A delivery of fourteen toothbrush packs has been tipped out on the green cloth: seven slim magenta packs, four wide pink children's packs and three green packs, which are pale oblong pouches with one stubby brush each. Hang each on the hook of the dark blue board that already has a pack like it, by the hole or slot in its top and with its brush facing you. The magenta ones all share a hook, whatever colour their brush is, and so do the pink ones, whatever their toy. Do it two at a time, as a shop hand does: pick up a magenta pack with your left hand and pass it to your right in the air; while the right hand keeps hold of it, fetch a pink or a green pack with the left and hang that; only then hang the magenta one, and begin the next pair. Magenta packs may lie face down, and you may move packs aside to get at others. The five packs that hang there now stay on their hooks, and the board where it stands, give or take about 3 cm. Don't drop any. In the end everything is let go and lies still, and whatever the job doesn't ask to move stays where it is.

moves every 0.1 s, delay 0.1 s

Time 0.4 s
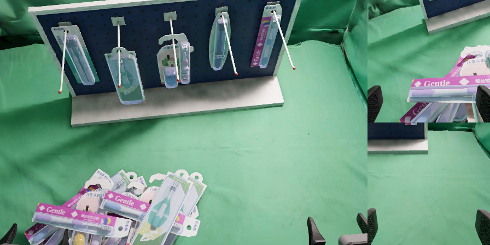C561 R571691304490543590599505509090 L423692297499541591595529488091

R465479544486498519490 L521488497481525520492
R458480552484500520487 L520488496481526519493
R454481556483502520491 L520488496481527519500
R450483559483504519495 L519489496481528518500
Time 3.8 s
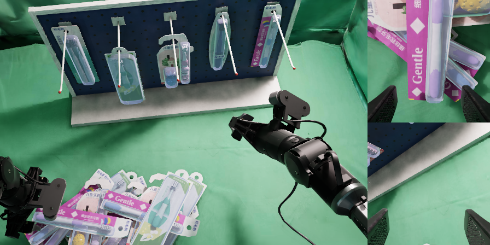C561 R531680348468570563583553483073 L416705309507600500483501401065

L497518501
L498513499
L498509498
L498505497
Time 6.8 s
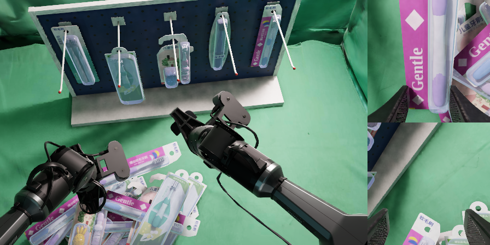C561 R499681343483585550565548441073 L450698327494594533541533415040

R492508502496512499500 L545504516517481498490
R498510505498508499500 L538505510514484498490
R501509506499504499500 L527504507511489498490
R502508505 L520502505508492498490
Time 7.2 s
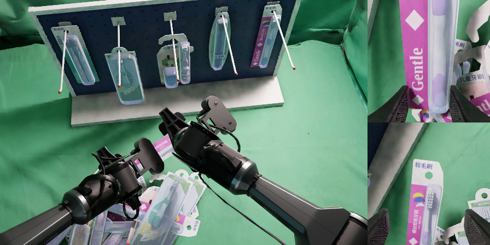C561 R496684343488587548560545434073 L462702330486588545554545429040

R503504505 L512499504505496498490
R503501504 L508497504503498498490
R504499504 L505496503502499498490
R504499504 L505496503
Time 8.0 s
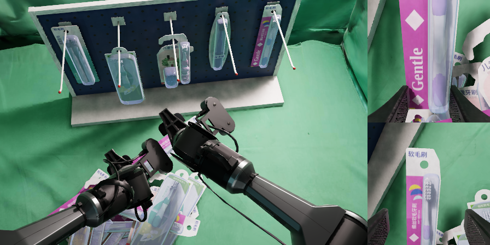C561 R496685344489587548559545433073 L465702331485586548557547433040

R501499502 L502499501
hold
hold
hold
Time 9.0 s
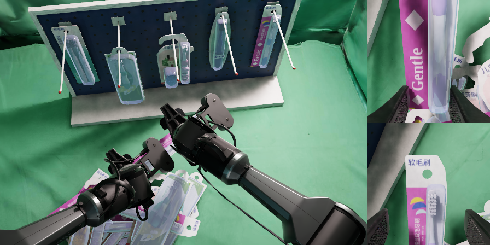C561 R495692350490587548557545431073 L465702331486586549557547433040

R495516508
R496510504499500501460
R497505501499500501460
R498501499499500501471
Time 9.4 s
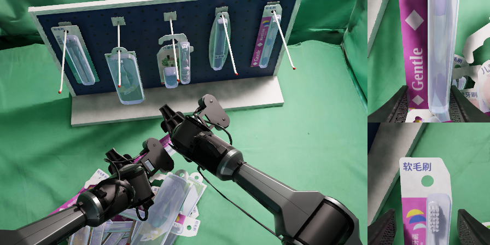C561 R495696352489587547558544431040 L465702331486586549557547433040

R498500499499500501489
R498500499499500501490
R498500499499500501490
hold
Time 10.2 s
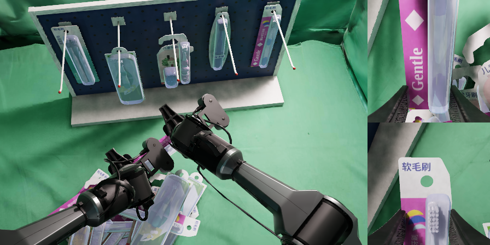C561 R494696352489588547558544431040 L465702331486586549558547433040

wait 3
L500500500500500500528
L500500500500500500528
L500500500500500500518
R502500500
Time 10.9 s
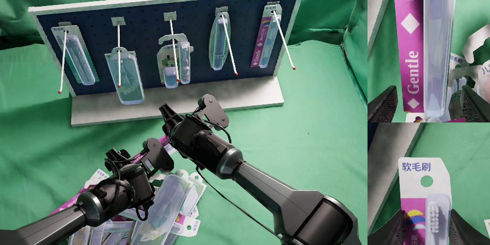C561 R494696352488588546556545430040 L465701331486586549557547433066

R502500500
R502501500
R502500500
R502500500 L498491492
R502500500 L496482484
R513495506508497497490 L495473479498496496511
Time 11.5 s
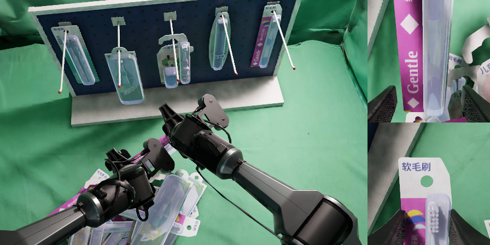C561 R494696352488588547557545431040 L466699330487586550557548433066

R524488511515496496490 L493470476496491492511
R537471509522486499490 L506472471492485485526
R546454506525478504490 L519474466490482479522
R549449501527472505490 L529479464488480476512
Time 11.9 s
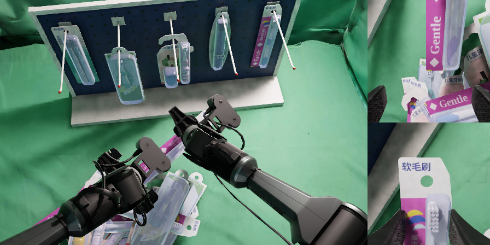C561 R505690354484579559566553447040 L469690322494589545570535438097

R548451497529470504490 L532483463488480476500
R542461496533473499490 L529487468489482480500
R539469498536478496490 L525489472490485484500
R529474499534483494490 L517491479492488488500
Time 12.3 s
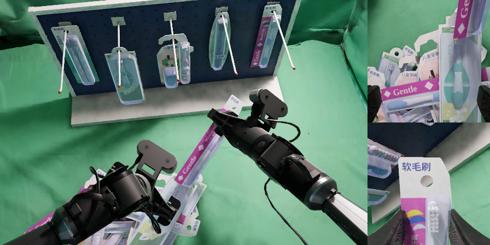C561 R522678353463557573576564489040 L480685313509593535587510451098

R519478500527490493490 L508494487495493493500
R518476500529492491490 L505495490496494495500
R523472501531498487490 L502496493498496497500
R526468501532501483490 L500497495498497498500
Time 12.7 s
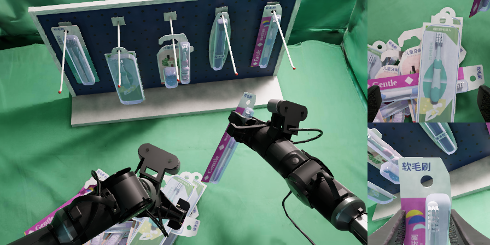C561 R528674352457538582583554518040 L483684310513594533590503456098

R524466502528506479490 L499498496
R523467502522510479490 L498498497
R521469501516512479490 L498498497
R520470499512513479490 L497498497
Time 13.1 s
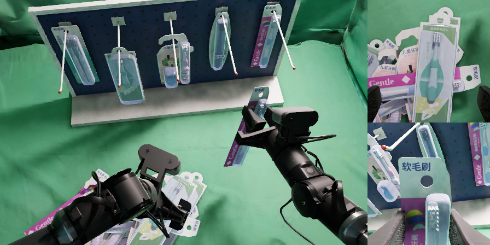C561 R535665353469524592593526524040 L483684310513594532590502457098

R518470500509512481490 L497498498
R517469500507511484490 L498499499
R514474500504510488490
R512479499503508491490
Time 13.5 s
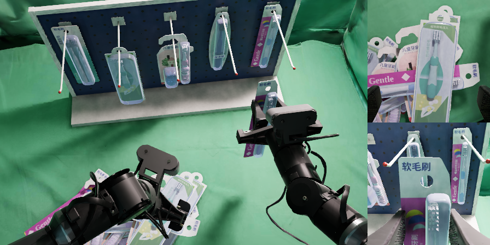C561 R538658353483522596599504517040 L483684309513594532591501458098

R510485499502506495490
R508488499501504497490
R506490499501503499490
R504491500502503500490
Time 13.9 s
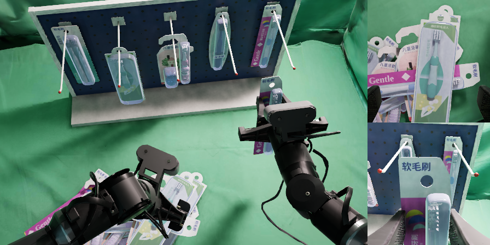C561 R540656352487524596599497513040 L483684309513594532591501458098

R504492500502502502490
R504492500502502502490
R504492500502502502490
R503493500502502502490
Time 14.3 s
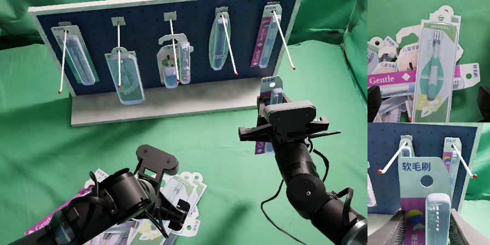C561 R540655352488523597599497513040 L483684309513594532591501458098

R502495500
R501498500
hold
hold
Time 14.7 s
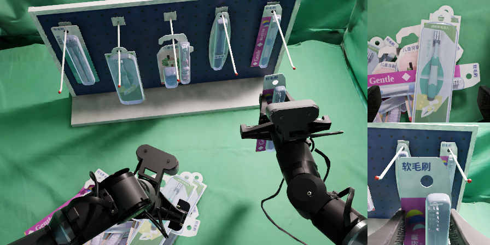C561 R541654352489521597599498511040 L483684309513594532591501458098

hold
L508512508497503502491
L516525516494505504491
L521538520492508505494
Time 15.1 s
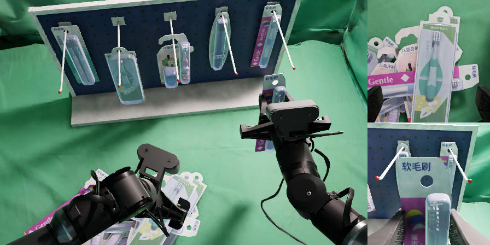C561 R541654352489521597599498511040 L484686311512595529590501457091

L523545522491509505500
L518541516494508503500
L513536510496506502500
L507529506498504501500
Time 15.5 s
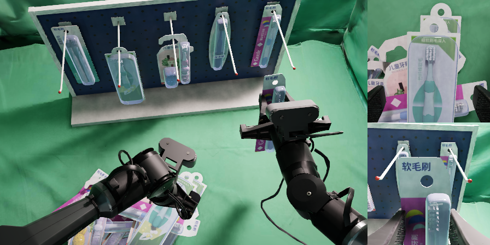C561 R541654352489521597599498511040 L489699316509598519587502451089

L504525503
L502518500
L501513499
L500509499
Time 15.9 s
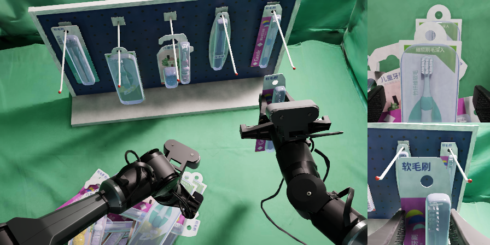C561 R541654352489521597599498511040 L490703318509598519587501450089

L500509499
L500509499
L500509498
L500507499
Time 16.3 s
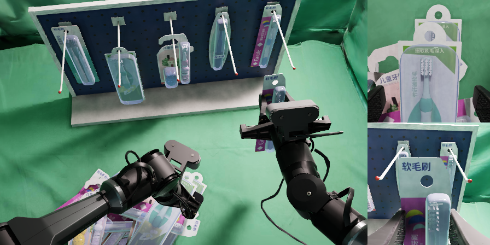C561 R541654352489521597599498511040 L490704317509598519586501450089

L500504499
hold
hold
hold
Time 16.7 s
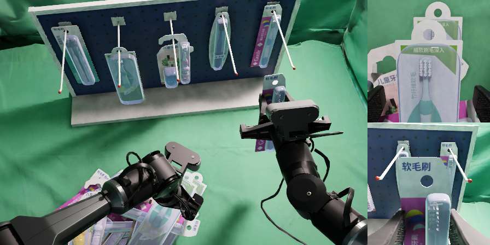C561 R541654352489521597599498511040 L490705317509598518586502449089

hold
L500501500
hold
L500501500500500500460
L500501500500500500460
L500501500500500500469
L500501500500500500485
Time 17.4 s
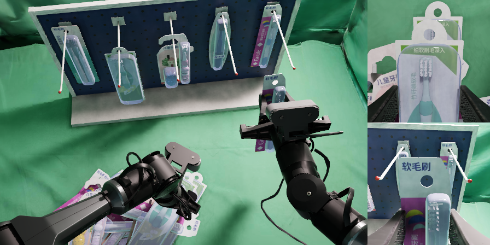C561 R541654352489521597599498511040 L490705317509598518586502449059

L500500500500500500485
L500500500500500500485
R516502504 L500488500
R531505508502500500490 L500475500
R537508511 L499463503502500489490
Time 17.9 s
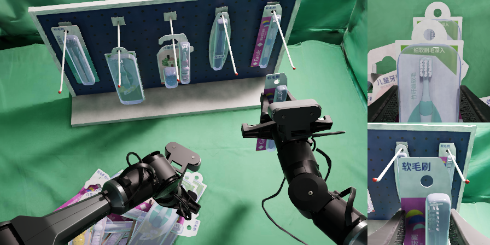C561 R545653354490520598600500510040 L490704318509598518586501449059

R534510511499498500490 L498455506504501479490
R519510512498498499490 L497449512509500470490
R507510514497498499490 L496448516513499465490
R501509510497499499490 L497447519517498464490
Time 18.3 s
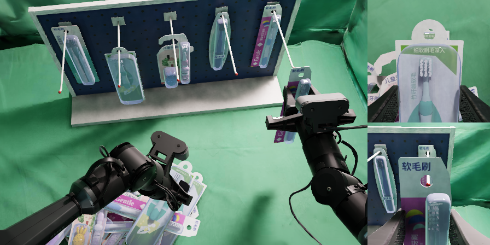C561 R553655358489518598599500511040 L488690320535591525584482449059

R500508507 L498446520519498464490
R500506504 L498447522524495467490
R500506503 L497447524527492470490
R501506503 L495454527531487479490
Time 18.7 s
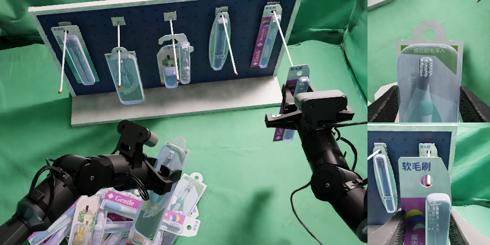C561 R553655359489519598599501511040 L488676326562564545576464446056

R501506503 L492460529533483485488
R501505503 L491467527534479492488
R500503502 L490472524534477496488
L488476521530474501490
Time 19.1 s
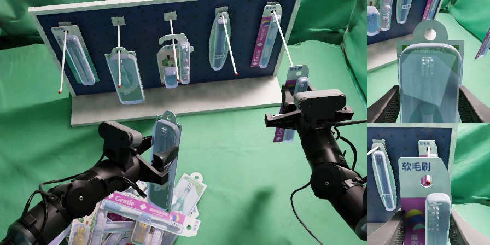C561 R553657359489521597599500511040 L486667335556535575583476450056

L485479519527471504490
L484484515519471507490
L483487511513471509490
L487487505508476508491
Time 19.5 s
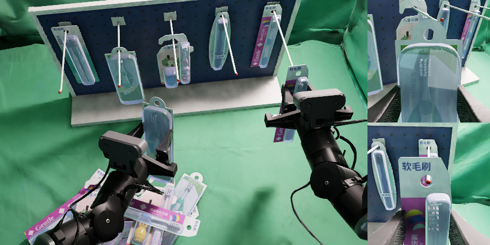C561 R553657360489521597599500511040 L482663340527518595596493474053

L490485502506480507491
L494487499503486504491
L497489499502491502490
L500491499502495500490
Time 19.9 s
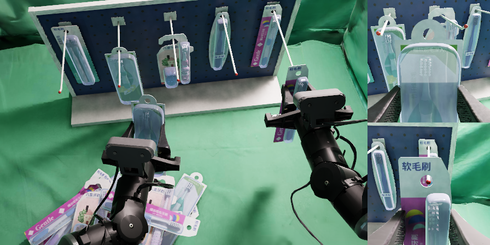C561 R553657360489521597599500511040 L478662340507515599600502493053

L503492500
L504492500
L504491500
L504491500
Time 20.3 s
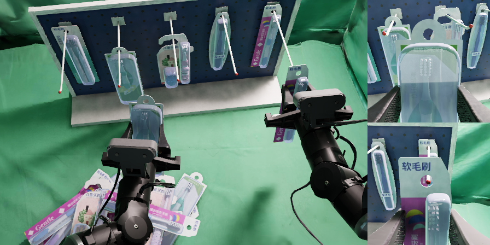C561 R553657360489521597599500511040 L478661340505515599600503495054

L503493500
L502496500
L501497500
hold
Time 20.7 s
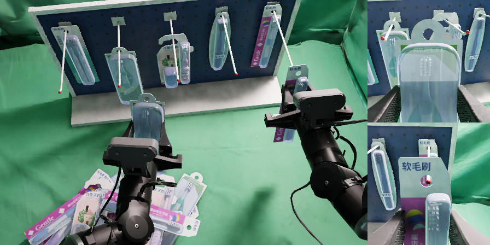C561 R553657360489521597599500511040 L479660340505514599600501495054

hold
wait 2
L484503502
L467506504502500500490
L458509507
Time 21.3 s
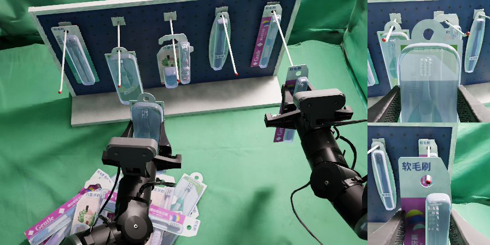C561 R553657360489521597599500511040 L475660340505513599600501495054

L457511508502502499490
L474509511501503499490
L490508513500503499490
L500506508
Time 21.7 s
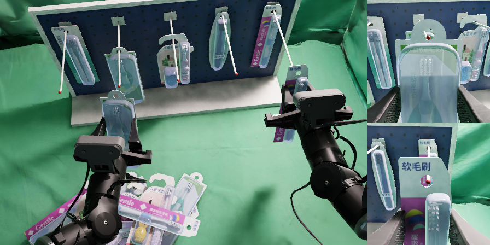C561 R553657360489521597599500511040 L464661344504509599600500495054

L501506504
L501506502
L501505501
L501505501
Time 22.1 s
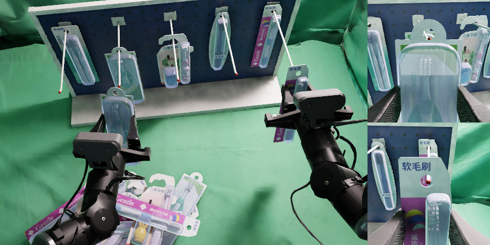C561 R553657360489521597599500511040 L464661345505509599600500495054

L501505501
L501505501
L501503500
hold
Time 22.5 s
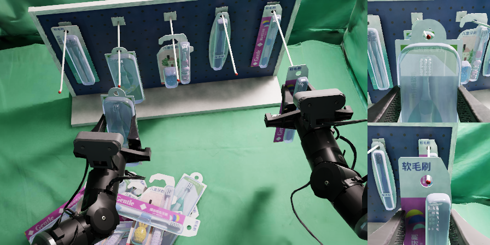C561 R553657360489521597599500511040 L464662345506510599600500494054

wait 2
L500503506
L502506513
L502506517
L501503518
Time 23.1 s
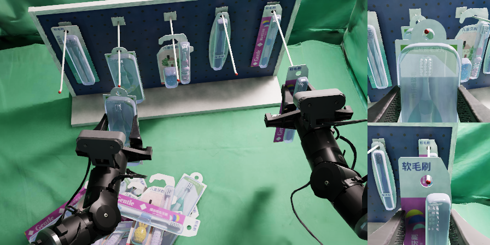C561 R553657360489521597599500511040 L464665348506512599600501494054

L500501518
L500501518
L500504521502500500490
L500503523505500499490
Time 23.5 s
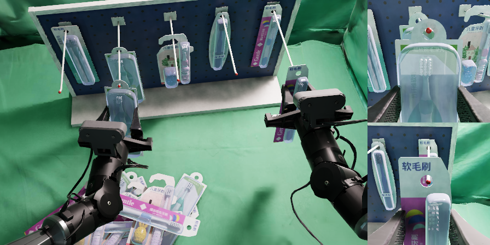C561 R553657360489521597599500511040 L464667354506511599600501494054

L500501527509500499490
L499501530512500498490
L498500527512500498490
L498500523510500498490
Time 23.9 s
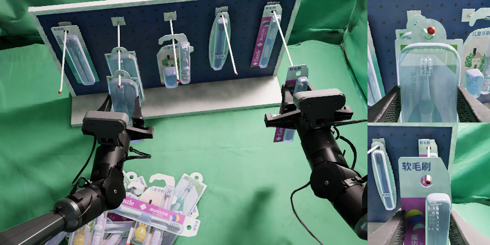C561 R553657360489521597599500511040 L464668363507501600600501493054

L498500514506499499490
L498499507503499499490
L498499503
L498499502
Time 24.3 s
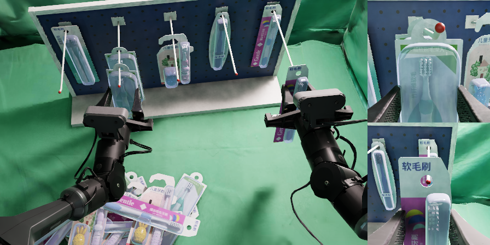C561 R553657360489521597599500511040 L463668367507496600600501493054

L498499502
L498499501
L498499501
L498499501
L498499501
L499499500501499500531
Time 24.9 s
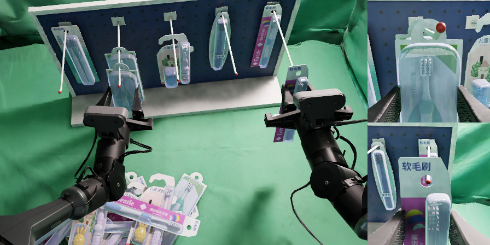C561 R553657360489521597599500511040 L463668367507496600600501493054

L499499500501499500531
L499499500501500500520
L500498499
L500498499
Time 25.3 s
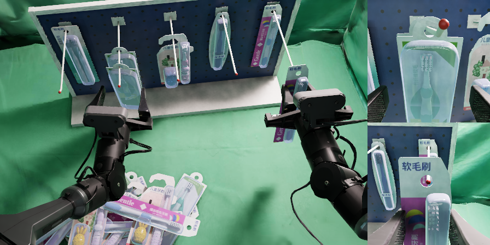C561 R553657360489521597599500511040 L463669367506496600600501494083

L500498499
hold
L503499485
L504500471499501500500
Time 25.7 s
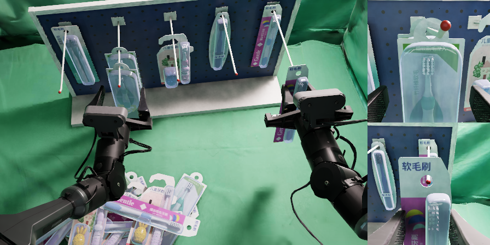C561 R553657360489521597599500511040 L463668367506495600600501494083

R500505505 L506501464496505503500
R500509510 L505503464492508507500
R500510514501499500490 L506508465486515513500
R500506516 L510516463480522518500
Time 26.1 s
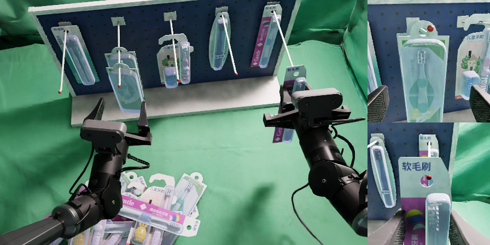C561 R553660362489523597599500512040 L464667355513501599599505487083

R500502517 L511521459476527522500
R500501517 L512524456475530524500
R500501520504501500490 L510526453475531524500
R499504522504501500490 L509525452475531523500
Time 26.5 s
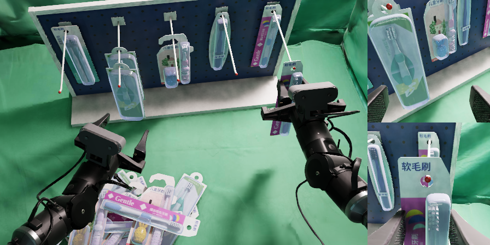C561 R552662368488522597599499512040 L467673342538533587587518455083

R498501526509500500490 L507521451476531522500
R498498529513500501490 L505518450477532521500
R498498526513500501490 L503517448477532520500
R498499522511500501490 L501516447477533519500
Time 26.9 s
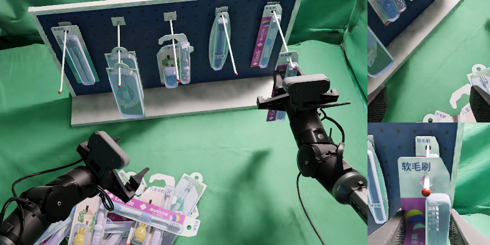C561 R552663377489512599599499511040 L469680328552563558562519424083

R499499513507500500490 L499514450478531518500
R500499506504500500490 L498513453479529517500
L497513461482524515500
L497511467484520512500
